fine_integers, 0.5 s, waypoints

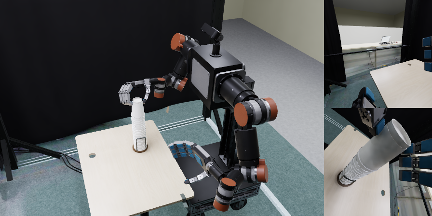R 455 -120 375, 9 57 -82, -99 16 0, 53, tips -99 -58 141, -113 -131 143, -81 -140 138, -55 -156 134. L 402 475 316, 95 2 -32, 13 -92 36, 144, tips -104 36 147, -157 205 127, -127 222 126, -95 234 127. Camera 870 1474 1454, -28 -78 -56, -94 34 0
45517,-11964,37533,-17019,19978,5319,5344,-9896,-5773,14071,-11262,-13094,14276,-8115,-14009,13751,-5459,-15628,13437,40225,47463,31565,23409,4765,16914,14447,-10439,3553,14707,-15693,20465,12698,-12682,22151,12623,-9457,23446,12680

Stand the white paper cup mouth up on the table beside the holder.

45966,-11646,48482,-16494,19811,7513,5263,-9939,-5717,14100,-11283,-13123,14280,-8117,-14011,13751,-5460,-15631,13437,43098,33715,37636,20478,4082,16927,14449,-10441,3548,14708,-15691,20462,12700,-12681,22149,12623,-9458,23447,12679
